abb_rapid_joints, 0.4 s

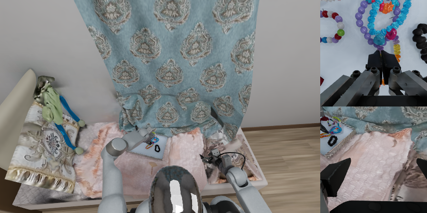R joints -105 43 56 128 47 -34 -8, 413 -315 275, 77 25 -58, 30 -95 -2, 98. L joints -17 -80 103 -47 -97 30 10, 640 89 30, 23 -17 -96, -71 -70 -5, 5. Camera -69 42 1345, 66 -4 -75, -7 -100 0
T_ROB_R: MoveAbsJ [-104.8,43.3,56.1,127.7,46.8,-34.1,-8.1], vmax, fine, tool0;
T_ROB_R: g_MoveTo 98.4;
T_ROB_L: MoveAbsJ [-17.5,-79.6,102.8,-47.2,-96.8,30.2,9.9], vmax, fine, tool0;
T_ROB_L: g_MoveTo 4.9;

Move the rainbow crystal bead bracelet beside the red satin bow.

T_ROB_L: MoveAbsJ [-23.3,-75.8,106.0,-53.5,-90.4,27.7,16.5], vmax, fine, tool0;
T_ROB_L: g_MoveTo 0.4;
